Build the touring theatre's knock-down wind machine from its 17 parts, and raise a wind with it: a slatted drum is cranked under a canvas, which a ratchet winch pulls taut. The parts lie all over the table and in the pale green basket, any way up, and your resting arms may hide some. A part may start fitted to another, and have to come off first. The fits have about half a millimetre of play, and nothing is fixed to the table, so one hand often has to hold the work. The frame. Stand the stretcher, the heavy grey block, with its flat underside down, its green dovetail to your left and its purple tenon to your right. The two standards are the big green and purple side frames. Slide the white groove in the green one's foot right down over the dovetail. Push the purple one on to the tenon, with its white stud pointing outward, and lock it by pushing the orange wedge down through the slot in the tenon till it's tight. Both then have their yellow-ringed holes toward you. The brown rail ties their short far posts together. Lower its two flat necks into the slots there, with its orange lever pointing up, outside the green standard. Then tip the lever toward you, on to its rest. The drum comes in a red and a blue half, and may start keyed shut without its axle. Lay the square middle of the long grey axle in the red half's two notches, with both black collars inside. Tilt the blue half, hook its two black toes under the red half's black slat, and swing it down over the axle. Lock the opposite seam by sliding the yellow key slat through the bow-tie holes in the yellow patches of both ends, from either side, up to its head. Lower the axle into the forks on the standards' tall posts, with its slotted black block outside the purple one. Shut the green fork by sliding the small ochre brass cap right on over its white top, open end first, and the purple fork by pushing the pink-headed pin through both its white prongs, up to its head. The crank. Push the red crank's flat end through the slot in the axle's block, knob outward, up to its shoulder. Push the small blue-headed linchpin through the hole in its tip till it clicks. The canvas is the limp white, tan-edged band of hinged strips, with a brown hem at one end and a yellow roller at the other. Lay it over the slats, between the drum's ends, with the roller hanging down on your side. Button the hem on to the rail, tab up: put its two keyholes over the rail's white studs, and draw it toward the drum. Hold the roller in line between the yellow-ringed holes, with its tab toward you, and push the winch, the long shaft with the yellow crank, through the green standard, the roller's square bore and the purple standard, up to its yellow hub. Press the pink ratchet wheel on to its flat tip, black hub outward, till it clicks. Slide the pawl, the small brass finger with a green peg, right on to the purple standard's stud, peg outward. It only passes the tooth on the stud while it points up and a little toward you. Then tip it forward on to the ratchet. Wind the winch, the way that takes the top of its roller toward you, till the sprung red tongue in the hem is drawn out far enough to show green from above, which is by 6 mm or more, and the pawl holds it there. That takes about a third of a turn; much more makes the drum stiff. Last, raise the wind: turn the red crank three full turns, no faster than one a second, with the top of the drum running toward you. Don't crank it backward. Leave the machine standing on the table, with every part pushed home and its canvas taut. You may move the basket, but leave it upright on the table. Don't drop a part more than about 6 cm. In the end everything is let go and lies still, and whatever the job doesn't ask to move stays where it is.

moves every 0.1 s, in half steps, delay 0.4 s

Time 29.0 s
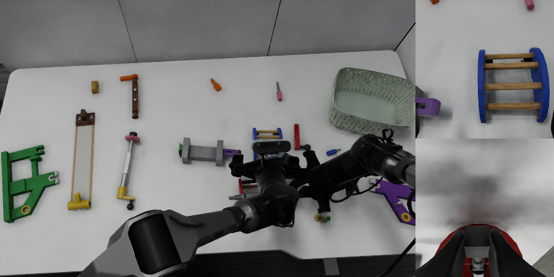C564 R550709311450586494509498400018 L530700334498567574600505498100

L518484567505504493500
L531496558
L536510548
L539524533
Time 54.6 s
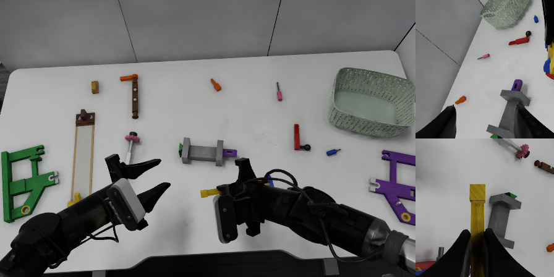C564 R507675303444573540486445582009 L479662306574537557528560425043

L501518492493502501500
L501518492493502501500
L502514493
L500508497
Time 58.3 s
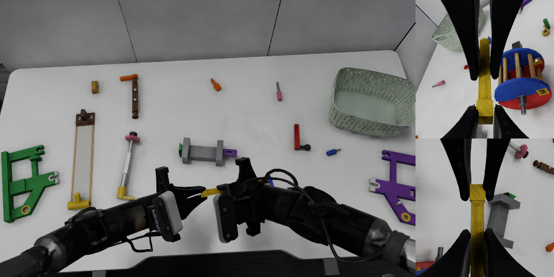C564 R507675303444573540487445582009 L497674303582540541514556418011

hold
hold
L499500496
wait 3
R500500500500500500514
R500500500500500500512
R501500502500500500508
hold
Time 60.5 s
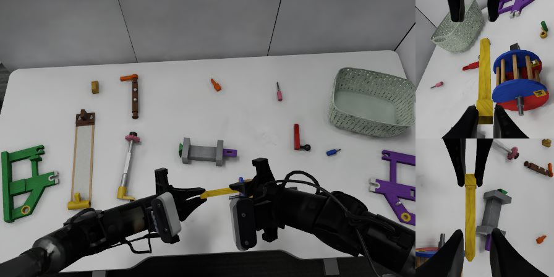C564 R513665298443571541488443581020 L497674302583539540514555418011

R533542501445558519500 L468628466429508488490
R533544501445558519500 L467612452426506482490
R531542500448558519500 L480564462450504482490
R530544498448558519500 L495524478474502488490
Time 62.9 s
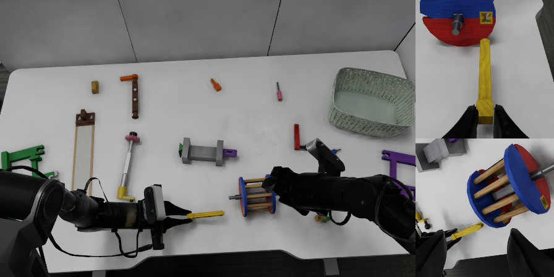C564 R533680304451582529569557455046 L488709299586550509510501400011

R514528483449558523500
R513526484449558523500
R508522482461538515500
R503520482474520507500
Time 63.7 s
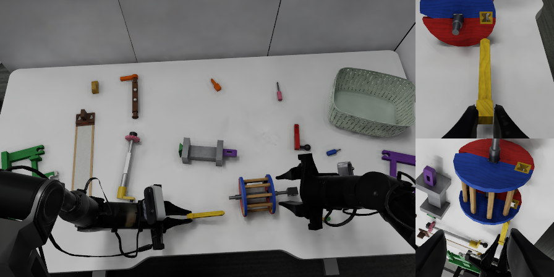C564 R538683305447581527509536407046 L488709299586550509510501400011

R500516484492498499500
R499508490
R500504494
hold
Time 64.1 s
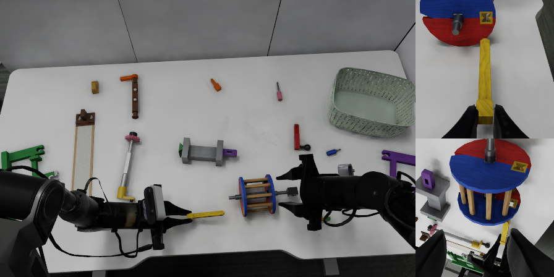C564 R538684304447581525507533406046 L488709299586550509510501400011

hold
hold
hold
R487518506500498500472
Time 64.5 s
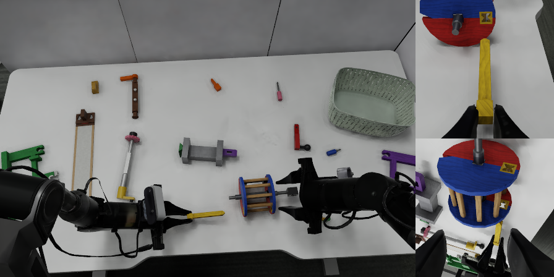C564 R538685303447582522507531405046 L488709299586550509509501400011

R475536511500498500472
R467548517502498499486
R467548520
R476532518
R479526515
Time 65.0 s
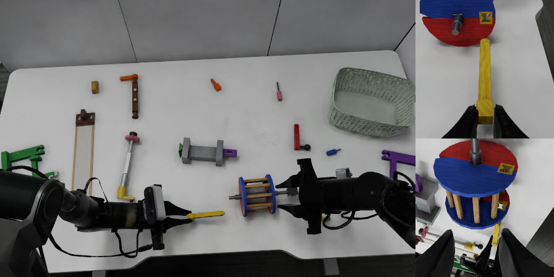C564 R537687303447582521508529405027 L488709299586550509509501400011

R480524514
R484522512
R485520510
R487516509
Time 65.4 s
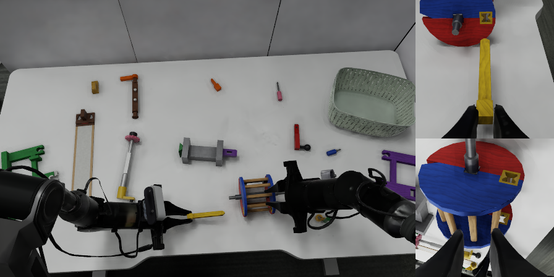C564 R532695305447583520508528404020 L488709299586550509509501400011

R488516508
R491512505
R491510505
R490510506
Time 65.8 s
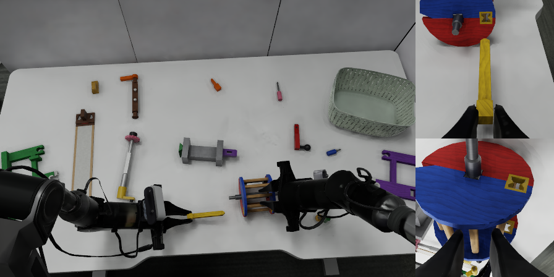C564 R530699306447582520508529405020 L488709299586550509509501400011

R492508507
R494504505
R498500504
R497500503
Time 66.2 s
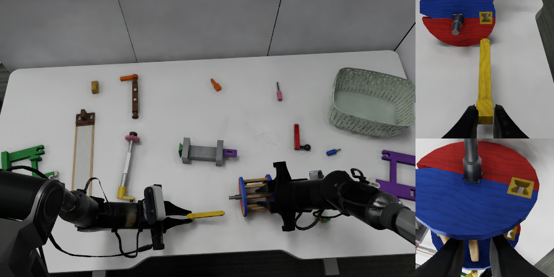C564 R528701307447582520508529405020 L488709299586550509509501400011

hold
hold
hold
R500498503500500500481
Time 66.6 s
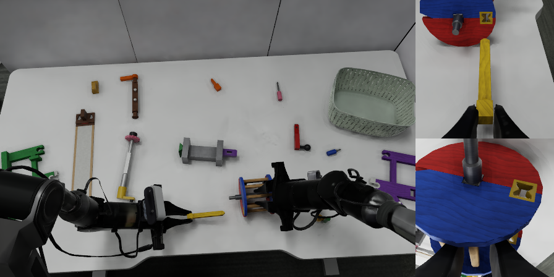C564 R528702307447582521508529405020 L488709299586550509509501400011

R501498502500500500481
R500498500500500500494
R500498503500500500494
R500500503500500500494
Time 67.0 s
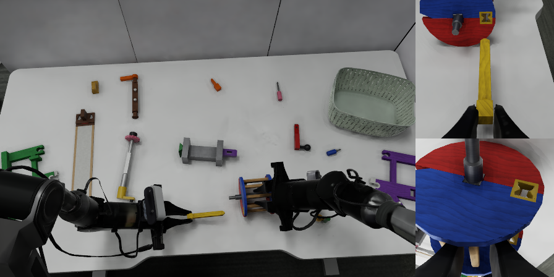C564 R528702307447582521508530405013 L488709299586550509509501400011

R501498502
R503496503500502500494
R503496503
R501496502
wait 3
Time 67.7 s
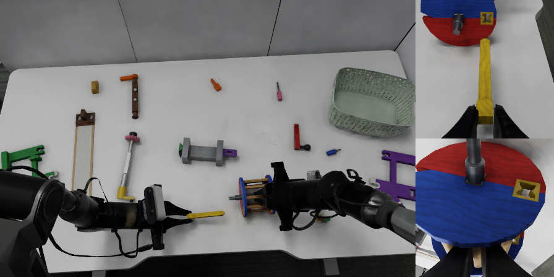C564 R528702307448583521507529405007 L488709299586550509509501400011

R502500499
R503502497499500498495
R503508492
R506512489496500498495
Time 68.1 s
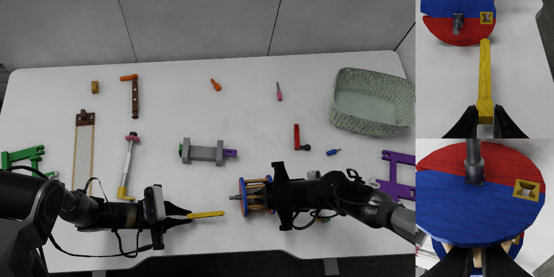C564 R528702307448583521507529405007 L488709299586550509509501400011

R508516485495498497495
R508516485495498497495
R510520484493498495495
R511524480492498494495
R513528475492498494495
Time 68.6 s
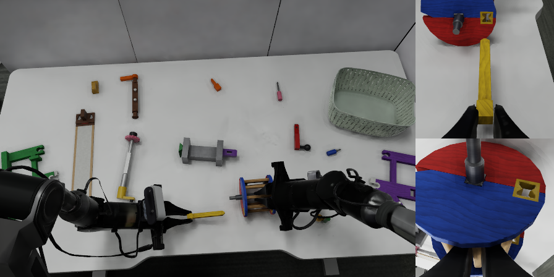C564 R528702307448583521507529404007 L488709299586550509509501400011

R513526475492498494495
R512526477492496494495
R512526477492498494495
R513526475492498494495
R513526478492498494495
R515526477492498494495
R510522481493498495495
R510522481493498495495
R510522481493498495495
R510522481493498495495
R510520484493498495495
R510520487493498495495
R508520485493500495495
R510520487493500495495
R510520487493498495495
R508520485493498495495
R510520487493498495495
R510520487493498495495
R510520487493498495495
R508520485493498495495
R508520485493498495495
R510520487493498495495
R506516492495500497495
R503512497496500498495
R503512497
R505514493
R505516493
R505516493
R505514493
R505514493
R505516493
R505516493
R505516493
R505516493
R505514493 L513500500
R505514493 L525500502
R505516493 L521500503
R505516493 L521502506
R505516493 L521504506
R505516493 L521504506
R505514493 L514506507
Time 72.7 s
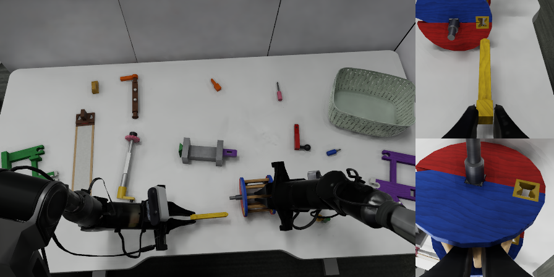C564 R528702307448583521507529404007 L490709298586550507508502400011

R505516493 L511506506
R505516493 L511506506
R505514493 L512506505
R505516493 L514506504
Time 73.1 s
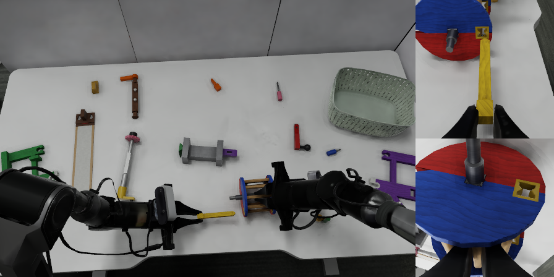C564 R528702307448583521507529404007 L495708298587549508508502400011

R505516493 L512508505
R505516493 L507508505
R505516493 L501506504
R505514493 L498506504
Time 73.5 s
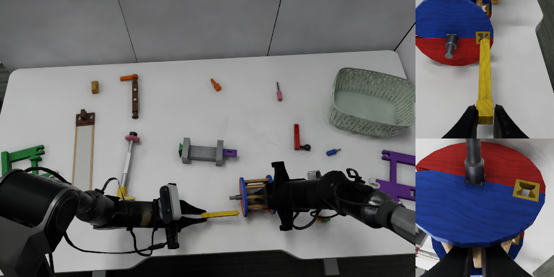C564 R528702307448583521507529404007 L497708299587549508508502400011

R505514493 L498506504
R505516493 L497506505
R505516493 L497506505
R505514493 L497504503
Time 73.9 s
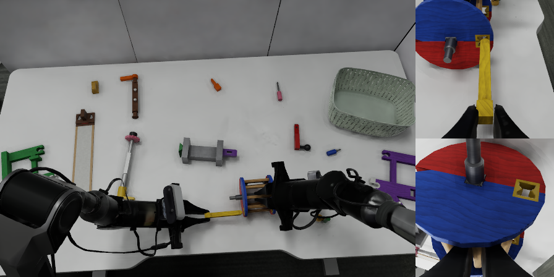C564 R528702307448583521507529404007 L498709299587549508508502400011

R505516493 L498504501
R505516493
R505514493
R505516493
R505516493
R505516493 L500498500
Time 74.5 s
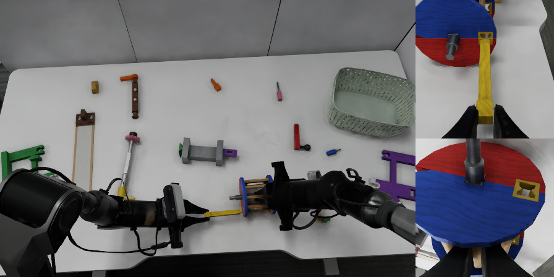C564 R528702307448583521507529404007 L498709299586550509509501400011

R505516493 L501498502500502500490
R505516493
R505514493
R505514493
R505516493
R505516493
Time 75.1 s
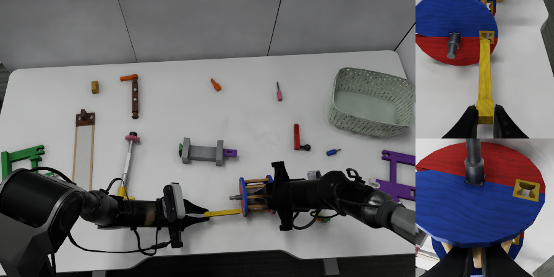C564 R528702307448583521507529404007 L498709300586550509510501400011

R505516493
R505514493
R505516493
R505516493
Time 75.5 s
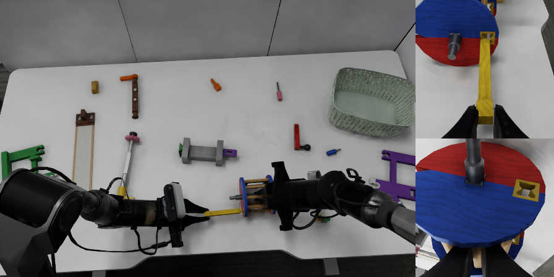C564 R528702307448583521507529404007 L498709300586550508509501400011

R505516493 L499498498
R505516493 L499498498503502500490
R505514493
R505514493
R505516493
R505516493
R505516493
